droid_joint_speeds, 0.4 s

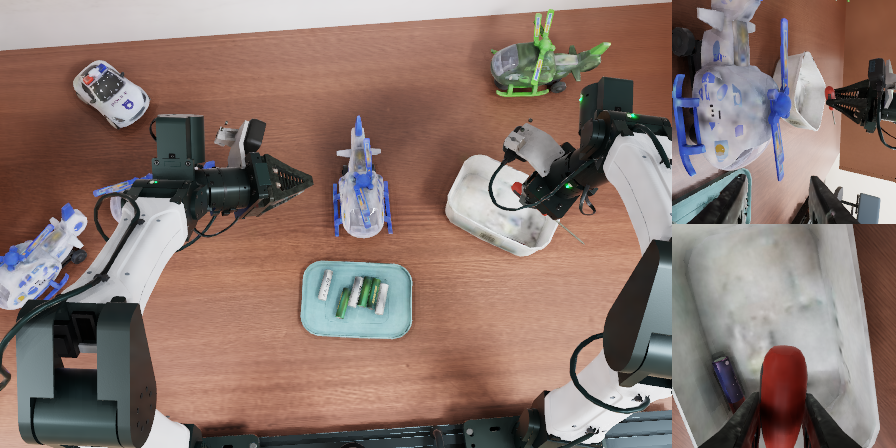R joints -14 107 77 -56 -13 -56, 358 -290 91, 13 19 -97, 70 -71 -5, 19. L joints -6 101 62 -17 58 -30, 374 67 156, 20 -87 -44, -3 -46 89, 27. Camera 54 33 900, 32 -2 -95, -6 -100 0

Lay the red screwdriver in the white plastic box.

[0.21, 0.07, 0.05, 0.09, 0.05, 0.31, 0.84, 0.00, 0.00, 0.00, 0.00, 0.00, 0.00, 0.70]
